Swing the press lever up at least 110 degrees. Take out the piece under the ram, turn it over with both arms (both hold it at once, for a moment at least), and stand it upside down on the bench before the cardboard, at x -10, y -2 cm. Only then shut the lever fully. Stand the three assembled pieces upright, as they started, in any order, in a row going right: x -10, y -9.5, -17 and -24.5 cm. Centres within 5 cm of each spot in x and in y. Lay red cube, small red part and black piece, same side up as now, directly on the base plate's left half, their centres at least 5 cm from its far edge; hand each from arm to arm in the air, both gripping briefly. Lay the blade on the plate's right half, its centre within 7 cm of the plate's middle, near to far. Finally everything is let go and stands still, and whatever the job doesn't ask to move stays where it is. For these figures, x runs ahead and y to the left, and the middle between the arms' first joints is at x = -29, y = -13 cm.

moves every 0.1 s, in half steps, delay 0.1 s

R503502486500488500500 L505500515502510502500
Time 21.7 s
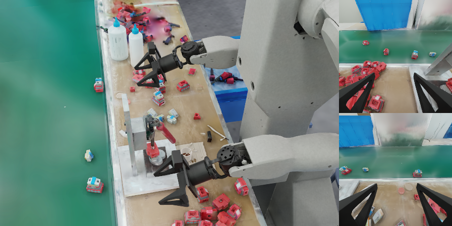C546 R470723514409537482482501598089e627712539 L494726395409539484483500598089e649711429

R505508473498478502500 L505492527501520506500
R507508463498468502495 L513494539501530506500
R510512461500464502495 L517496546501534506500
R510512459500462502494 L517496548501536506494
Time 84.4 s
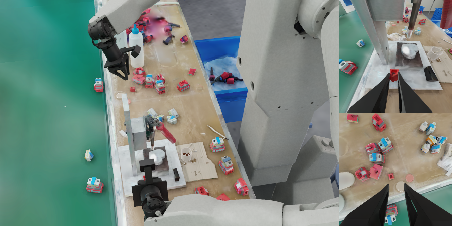C546 R458738531539592495488499401033e517657602 L484747419483548586598499521018e597694352

R485526515502490502500e485490491 L498520502
R490522510502492502500e485484495 L497512506
R491510504 L497508506
R485498495 L496508499
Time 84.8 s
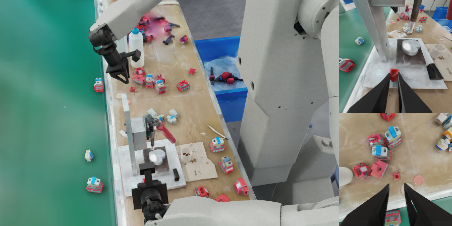C546 R458746535539592500495502400033e515657601 L484751418483548586598499521018e597695353

R493504493 L498508500
R501512496 L500510498
R503512496 L500512500
R507516497e494494499 L500514498
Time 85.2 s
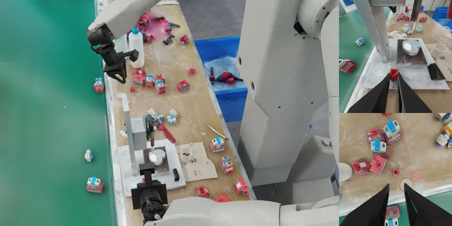C546 R456746535537593499494501400033e515657600 L484751418482547586598500520018e596695353

R507512497e494492499 L502514498
L502514498
R487490495 L502512498
R489492496 L502512498496498497514
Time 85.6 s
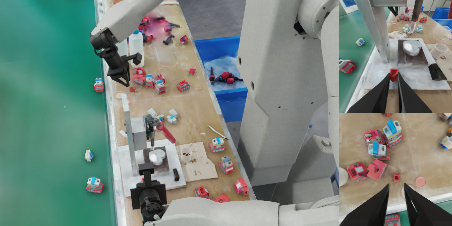C546 R459749535538592499495501400033e515657600 L483751419482547587598500520018e596696353

R494496497 L502510498496498497514
R496498497 L502506498498500500510
hold
hold
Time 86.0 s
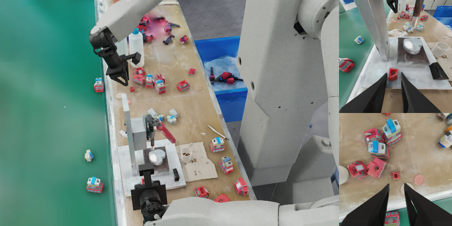C546 R458749534538593499495501400033e515657600 L484752418482549586598499521031e596696353

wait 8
R504512501498494500500 L502480492
R506524501498488500500 L503458484
R512530500500490498500 L523446488
R518532500 L540442492
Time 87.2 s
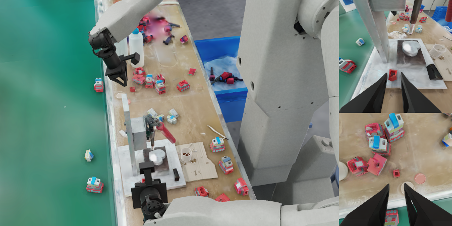C546 R457750535536593500499501400033e514657599 L484748418482548586598500520031e598694351

R519530498 L553454502
R518528503 L562472514
R514524503 L569482524
R514522501e496496499 L575484531
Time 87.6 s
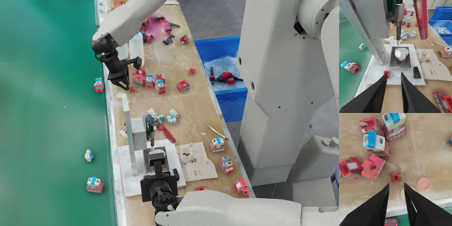C546 R459755535537593501500501400033e514659598 L493738418481549585598501521031e605688345

R512516500e494492499 L555492521
R506506503500498498494 L551490518
R500500500500500500494 L500500500
R500500500500500500489 L500500500
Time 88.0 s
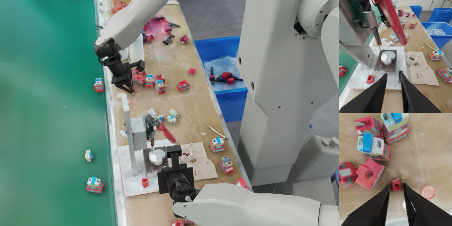C546 R462758535538592501501501400029e514659598 L504736423483549586598499520031e613684342

R502500500500500500489 L494504499
R502500500500500500489 L505498505
R502500500500500500491 L504500503
R502502502500500500494
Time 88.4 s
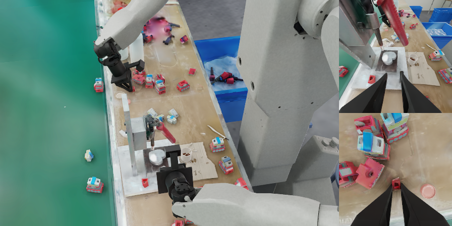C546 R461758535538592501500501400018e514659598 L502736423482549585598500521031e612684342

R502502502500500500494
R502480502500500498504
R502460500
R503436493498502500500
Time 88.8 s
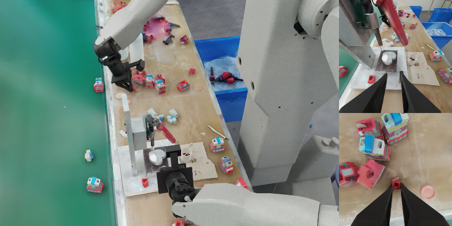C546 R462756534539592502501501400018e514658599 L502736423482549586598499521031e612684342

R505426497500506502500
R507430497498508500500
R524454480497514495500
R542474461495522493500
